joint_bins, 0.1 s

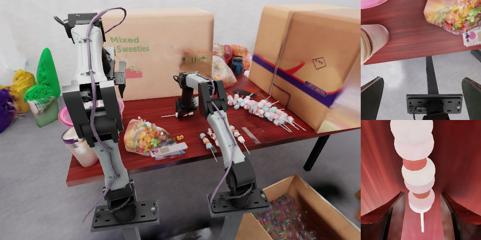R joints 11 152 140 -63 1 95, 554 -49 18, 26 3 -97, -96 -11 -26, 39. L joints 11 85 110 -88 5 11, 272 232 309, 47 0 -89, -2 -100 -1, 87. Camera -377 59 637, 81 -10 -58, -12 -99 0

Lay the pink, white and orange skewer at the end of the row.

128 129 129 127 128 128 97 128 128 128 128 128 128 255
